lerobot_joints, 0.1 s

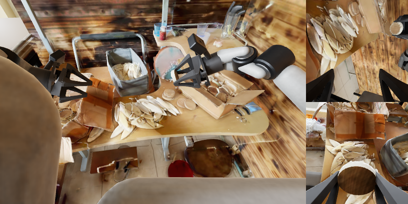R joints -15 52 -10 -138 26 30 -63, 460 -18 192, 5 87 -48, 99 4 17, 46. L joints -54 89 -54 -101 104 58 -46, 415 262 180, 22 -85 -48, -13 -52 85, 63. Torso joints 480. Base. Camera 65 61 483, 70 -1 -71, 0 -100 1
{"right_j1.pos": -15.4, "right_j2.pos": 51.6, "right_j3.pos": -10.2, "right_j4.pos": -137.6, "right_j5.pos": 25.6, "right_j6.pos": 29.5, "right_j7.pos": -63.3, "right_grip.pos": 52, "left_j1.pos": -53.6, "left_j2.pos": 89.4, "left_j3.pos": -53.6, "left_j4.pos": -101.2, "left_j5.pos": 104.4, "left_j6.pos": 57.9, "left_j7.pos": -45.6, "left_grip.pos": 70, "t1.pos": 480.0, "forward.pos": 0.0, "left.pos": 0.0, "turn_left.pos": 0.0}

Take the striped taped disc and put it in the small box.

{"right_j1.pos": -18.1, "right_j2.pos": 55.0, "right_j3.pos": -10.4, "right_j4.pos": -138.1, "right_j5.pos": 26.8, "right_j6.pos": 33.5, "right_j7.pos": -62.4, "right_grip.pos": 2, "left_j1.pos": -54.2, "left_j2.pos": 89.3, "left_j3.pos": -52.4, "left_j4.pos": -99.2, "left_j5.pos": 102.2, "left_j6.pos": 62.0, "left_j7.pos": -42.8, "left_grip.pos": 71, "t1.pos": 480.0, "forward.pos": 0.0, "left.pos": 0.0, "turn_left.pos": 0.0}
